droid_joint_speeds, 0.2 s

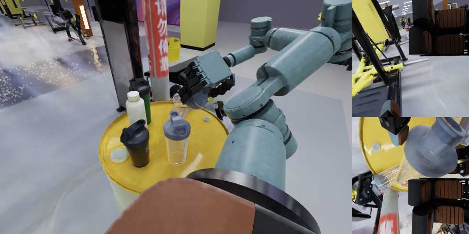R joints -41 -42 30 -88 14 -92 50, 216 -589 210, 34 -35 -88, -80 -60 -7, 85, tips -68 -60 116, -101 -164 116, -72 -167 115, -14 -82 62, 5 -92 52. L joints -81 -74 -125 78 -78 -108 -1, 362 367 -179, 83 32 -46, 31 -95 -9, 147, tips -81 47 121, -118 210 87, -92 222 82, -12 82 61, 8 92 53. Torso joints 82. Base. Head -61 38. Camera 25 -52 532, 38 -70 -61, -88 -47 0

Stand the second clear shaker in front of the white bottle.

[-0.36, -0.25, -0.02, -0.40, 0.75, 0.99, 0.91, 0.75, 0.000, 0.000, 0.000, 0.000, 0.000, 0.000, 0.000, 0.000, 0.000, 0.000, 0.000, 0.000, 0.000, 0.000, 0.000, 0.00, 0.00, 0.00, 0.00, 0.00, 0.00, 0.00, 0.00, 0.000, 0.000, 0.000, 0.000, 0.000, 0.000, 0.000, 0.000, 0.000, 0.000, 0.000, 0.000, 0.000, 0.000, 0.000, 0.000, 0.000, 0.000, 0.00, 0.00, 0.00]
